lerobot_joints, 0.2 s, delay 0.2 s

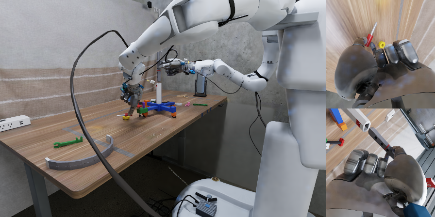R joints -52 -25 -34 -132 0 -38 -27, 563 20 286, 51 81 -28, -85 53 2, 14, tips -46 -150 231, -44 -171 231, -20 -142 134, 1 -143 131, 21 -149 123. L joints -6 73 81 -94 61 -31 2, 567 283 65, 38 33 -86, 64 -76 0, 11, tips -61 155 216, -61 175 217, -32 149 122, -11 151 120, 9 157 112. Camera -16 916 329, 50 -82 -27, -85 -52 0
{"right_j1.pos": -51.8, "right_j2.pos": -25.4, "right_j3.pos": -34.1, "right_j4.pos": -131.7, "right_j5.pos": 0.1, "right_j6.pos": -38.4, "right_j7.pos": -26.6, "right_grip.pos": 15, "right_thumb_x.pos": -45.6, "right_thumb_y.pos": -149.9, "right_thumb_z.pos": 231.0, "right_index_x.pos": -44.0, "right_index_y.pos": -170.7, "right_index_z.pos": 230.7, "right_middle_x.pos": -19.9, "right_middle_y.pos": -142.3, "right_middle_z.pos": 134.2, "right_ring_x.pos": 1.1, "right_ring_y.pos": -142.9, "right_ring_z.pos": 130.8, "right_little_x.pos": 20.9, "right_little_y.pos": -148.7, "right_little_z.pos": 123.5, "left_j1.pos": -6.4, "left_j2.pos": 72.8, "left_j3.pos": 81.1, "left_j4.pos": -94.2, "left_j5.pos": 61.3, "left_j6.pos": -30.9, "left_j7.pos": 2.4, "left_grip.pos": 12, "left_thumb_x.pos": -61.3, "left_thumb_y.pos": 154.6, "left_thumb_z.pos": 215.9, "left_index_x.pos": -61.5, "left_index_y.pos": 175.2, "left_index_z.pos": 217.1, "left_middle_x.pos": -31.6, "left_middle_y.pos": 148.8, "left_middle_z.pos": 122.2, "left_ring_x.pos": -10.7, "left_ring_y.pos": 150.6, "left_ring_z.pos": 119.7, "left_little_x.pos": 9.0, "left_little_y.pos": 156.5, "left_little_z.pos": 112.4}

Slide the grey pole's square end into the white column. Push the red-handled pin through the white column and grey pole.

{"right_j1.pos": -52.0, "right_j2.pos": -25.4, "right_j3.pos": -34.3, "right_j4.pos": -131.2, "right_j5.pos": -0.1, "right_j6.pos": -37.8, "right_j7.pos": -26.7, "right_grip.pos": 0, "right_thumb_x.pos": -45.6, "right_thumb_y.pos": -149.9, "right_thumb_z.pos": 231.0, "right_index_x.pos": -43.9, "right_index_y.pos": -170.4, "right_index_z.pos": 230.6, "right_middle_x.pos": -19.9, "right_middle_y.pos": -142.3, "right_middle_z.pos": 134.1, "right_ring_x.pos": 1.1, "right_ring_y.pos": -142.9, "right_ring_z.pos": 130.8, "right_little_x.pos": 20.9, "right_little_y.pos": -148.7, "right_little_z.pos": 123.5, "left_j1.pos": -6.4, "left_j2.pos": 72.8, "left_j3.pos": 81.1, "left_j4.pos": -94.2, "left_j5.pos": 61.3, "left_j6.pos": -30.9, "left_j7.pos": 2.4, "left_grip.pos": 0, "left_thumb_x.pos": -61.3, "left_thumb_y.pos": 154.5, "left_thumb_z.pos": 215.9, "left_index_x.pos": -61.4, "left_index_y.pos": 175.2, "left_index_z.pos": 217.0, "left_middle_x.pos": -31.6, "left_middle_y.pos": 148.8, "left_middle_z.pos": 122.2, "left_ring_x.pos": -10.7, "left_ring_y.pos": 150.6, "left_ring_z.pos": 119.7, "left_little_x.pos": 9.0, "left_little_y.pos": 156.5, "left_little_z.pos": 112.4}
